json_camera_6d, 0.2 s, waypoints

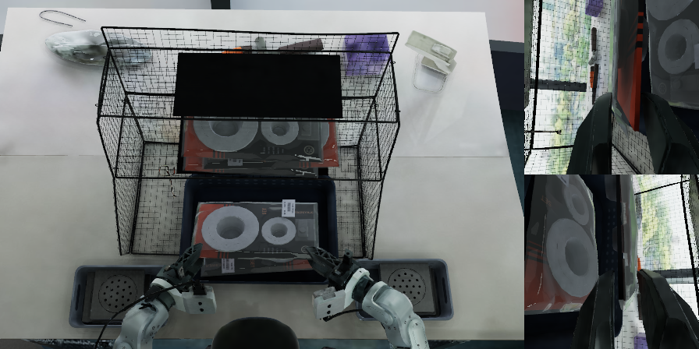R 93 151 1033, -74 -45 51, -4 -72 -69, 19. L -120 148 1049, 51 -62 59, 5 71 70, 20. Camera 1147, 1 -39 -92
{"right": {"position": [0.093, 0.151, 1.033], "rotation": [-0.674, 0.530, -0.514, -0.037, -0.720, -0.693], "gripper": 0.019}, "left": {"position": [-0.120, 0.148, 1.049], "rotation": [0.857, 0.327, -0.397, 0.052, 0.712, 0.700], "gripper": 0.020}}

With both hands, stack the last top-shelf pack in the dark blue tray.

{"right": {"position": [0.095, 0.156, 1.046], "rotation": [-0.673, 0.521, -0.524, -0.040, -0.734, -0.678], "gripper": 0.000}, "left": {"position": [-0.114, 0.157, 1.064], "rotation": [0.854, 0.326, -0.405, 0.042, 0.734, 0.678], "gripper": 0.000}}
